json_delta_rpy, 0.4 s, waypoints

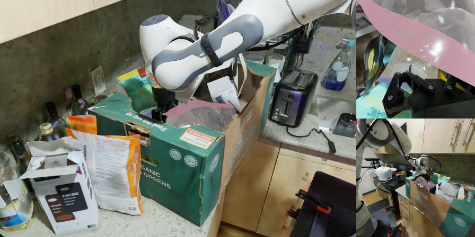R 636 16 211, -2 -14 -99, -20 97 -13, 87. Camera 216 569 720, 47 -67 -57, -82 -57 0

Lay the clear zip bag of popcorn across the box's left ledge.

{"arm": {"position": {"x": 3.9, "y": -14.9, "z": -15.6}, "rotation": {"roll": -11.8, "pitch": -0.4, "yaw": -0.6}}}
